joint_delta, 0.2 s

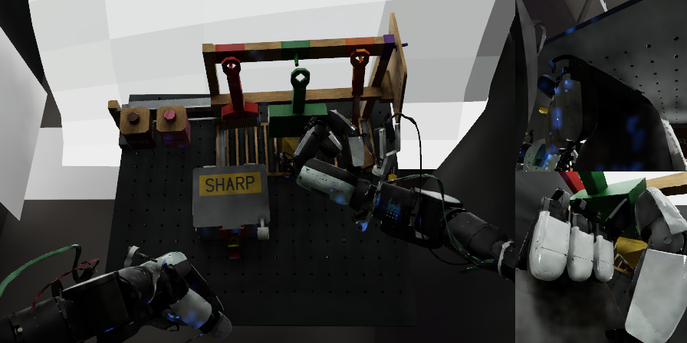R joints -38 -72 83 -45 52 -131, 570 -122 148, 86 0 -50, 0 -100 1, 2, tips 52 92 70, 52 65 74, 28 80 14, 41 79 -2, 54 79 -14. L joints 19 -51 35 31 52 -48, 275 57 86, -8 -94 -33, 60 22 -77, 39, tips 39 -107 75, 39 -41 77, 23 -73 15, 37 -72 0, 53 -72 -12. Camera 147 -12 851, 43 0 -90, -4 -100 -2

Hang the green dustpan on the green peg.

R502498503500503499498t500500500i500500500m500500500 L504499501503504497506t500501500i500499500
